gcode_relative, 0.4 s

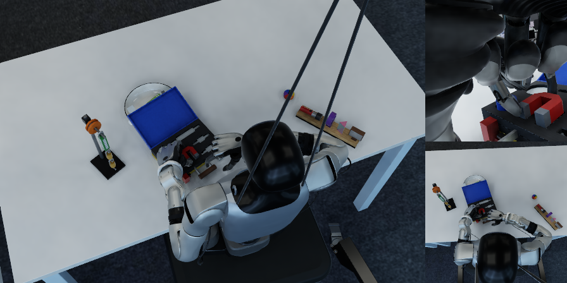R 185 52 95, -49 46 -74, 33 88 33, 41, tips -38 68 132, -37 122 130, -32 75 77, -47 78 73, -57 80 60. L 266 125 50, 12 -70 -70, 99 16 2, 44, tips 11 69 134, 9 127 131, 14 82 77, 29 84 75, 42 84 66. Camera -418 243 1305, 49 -14 -86, -28 -96 0

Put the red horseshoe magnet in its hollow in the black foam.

T1 G91 G1 X0.0 Y0.0 Z0.0 A0.0 B0.0 C0.0 S45.1
T2 G91 G1 X0.0 Y-0.4 Z0.0 A0.0 B0.0 C0.0 S0.0
